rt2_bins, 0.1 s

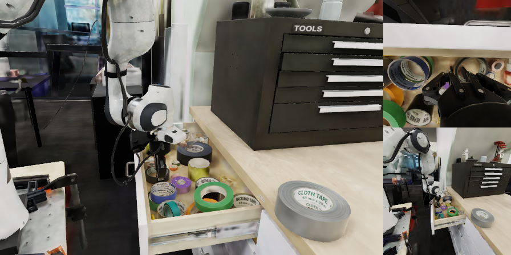R 435 222 -147, 0 0 -100, 21 98 0, 30. Camera 172 -532 355, 42 83 -35, 90 -44 5

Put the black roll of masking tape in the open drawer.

0 128 128 132 128 128 128 168
